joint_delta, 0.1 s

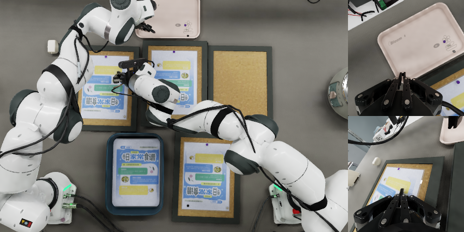R joints 50 78 6 -52 -21 175 59, 517 248 28, 39 59 -71, 31 -81 -50, 0. L joints -25 62 -3 -60 4 131 -1, 730 146 51, 16 -8 -98, -47 -88 0, 9. Camera 209 -1 1267, 9 0 -100, 0 -100 0

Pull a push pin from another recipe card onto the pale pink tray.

R500513500512501497497499 L493535498561499471496491
